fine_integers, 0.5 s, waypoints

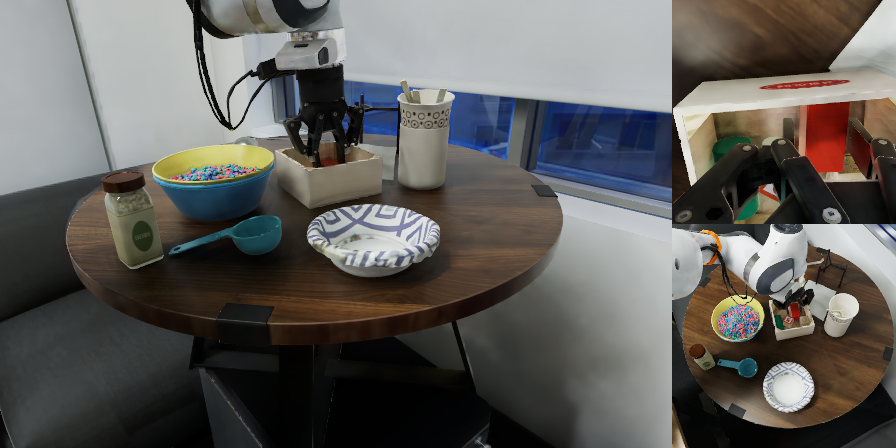R 666 38 32, 7 -2 -100, 93 -37 8, 43. Camera 152 -479 258, 65 64 -42, 69 -72 -3
66603,3844,3152,25489,17303,703,4273

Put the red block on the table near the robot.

66830,3634,2914,25444,17242,645,4324
